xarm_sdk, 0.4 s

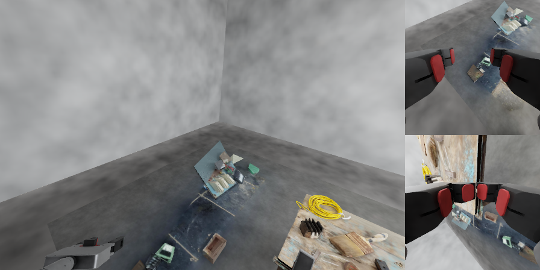R 579 -442 6, 52 -48 -71, -52 48 -71, 2. L 702 437 -8, 74 4 -67, 2 -100 -3, 106. Base. Camera 121 1 824, 92 -2 -40, 0 -100 3
right.set_servo_cartesian([579.0, -441.6, 5.9, -135.1, 0.3, -132.7])
right.set_gripper_position(16)
left.set_servo_cartesian([702.1, 437.3, -8.3, -177.3, -47.6, -0.6])
left.set_gripper_position(850)
base.move(0.0, 0.0, 0.0)

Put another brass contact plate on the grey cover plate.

right.set_servo_cartesian([577.9, -441.6, 27.0, -135.0, 0.3, -132.8])
right.set_gripper_position(8)
left.set_servo_cartesian([702.1, 437.4, -8.2, -177.2, -47.6, -0.7])
